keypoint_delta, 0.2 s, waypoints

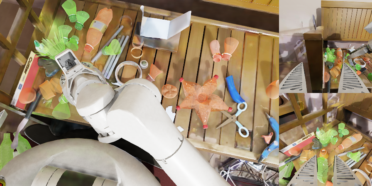R -188 673 266, -38 76 52, 81 0 59, 54. L -399 603 139, 20 35 92, 98 0 -21, 119. Camera 809, 0 96 29, 100 0 0

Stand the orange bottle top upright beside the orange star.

R477508524506507493497506490
